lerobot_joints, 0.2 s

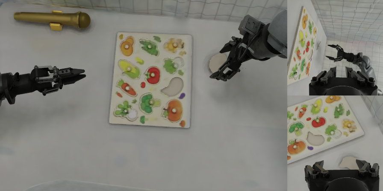R joints 18 41 -78 74 45 -25 -45, 546 -195 78, 7 37 -92, 96 -28 -4, 86. L joints -14 -37 110 -73 -142 27 69, 435 163 178, 31 -95 -4, 14 1 99, 25. Camera 105 -37 1086, 31 4 -95, 12 -99 0
{"right_j1.pos": 17.7, "right_j2.pos": 41.4, "right_j3.pos": -78.3, "right_j4.pos": 73.9, "right_j5.pos": 45.2, "right_j6.pos": -25.4, "right_j7.pos": -45.2, "right_grip.pos": 97, "left_j1.pos": -13.6, "left_j2.pos": -36.9, "left_j3.pos": 110.2, "left_j4.pos": -73.0, "left_j5.pos": -141.6, "left_j6.pos": 27.1, "left_j7.pos": 69.1, "left_grip.pos": 28}

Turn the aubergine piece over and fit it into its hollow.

{"right_j1.pos": 17.5, "right_j2.pos": 40.8, "right_j3.pos": -78.5, "right_j4.pos": 72.9, "right_j5.pos": 50.1, "right_j6.pos": -27.9, "right_j7.pos": -41.7, "right_grip.pos": 97, "left_j1.pos": -13.6, "left_j2.pos": -36.9, "left_j3.pos": 110.2, "left_j4.pos": -73.0, "left_j5.pos": -141.6, "left_j6.pos": 27.1, "left_j7.pos": 69.1, "left_grip.pos": 27}
